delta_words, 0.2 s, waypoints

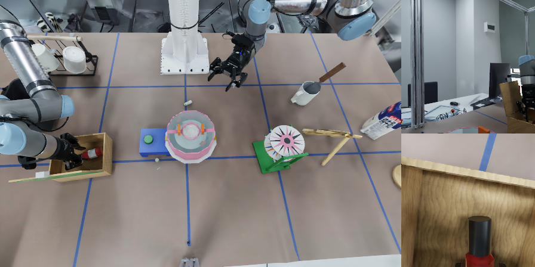R -442 764 247, 12 98 18, -32 -14 94, 46. L 89 573 465, -58 0 -81, -81 0 58, 76. Camera 823, 4 91 42, 100 -4 0

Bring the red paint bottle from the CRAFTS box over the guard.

R right 3 down 20 away 4 tipaway 0 open 1 L right 0 open 1
